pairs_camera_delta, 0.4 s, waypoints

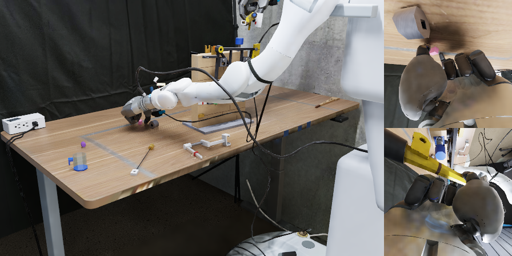R 220 -414 1483, -14 99 -8, 99 14 3, 18, tips -77 -150 221, -76 -177 223, -38 -138 130, -17 -140 127, 0 -149 119. L -212 -24 1586, 4 72 69, -99 -5 10, 32, tips -57 149 219, -57 192 220, -22 149 125, -2 151 121, 15 158 110. Camera 496, 0 -95 -32

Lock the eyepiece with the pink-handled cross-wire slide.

R: position x=+0 y=+0 z=+0 rotation rx=+0.0 ry=+0.0 rz=-0.1 grip=-18 thumb thumb_x=+0 thumb_y=+1 thumb_z=+0 | L: position x=+1 y=+0 z=+6 rotation rx=+0.0 ry=+0.5 rz=+0.2 grip=-19 thumb thumb_x=+3 thumb_y=+6 thumb_z=-2 index index_x=+2 index_y=-6 index_z=-1 little little_x=+0 little_y=+0 little_z=+0
